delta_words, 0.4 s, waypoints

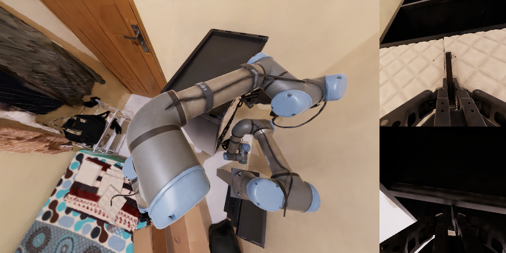R 250 1281 213, -64 73 24, 38 2 93, 11. L 242 526 332, -46 78 42, -67 1 -74, 12. Camera 1598, -9 94 33, 100 10 0

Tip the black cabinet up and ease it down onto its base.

R left 16 down 2 near 3 tipaway 0 close 1 L left 6 near 7 tipaway 1 cw 1 tipleft 2 close 12
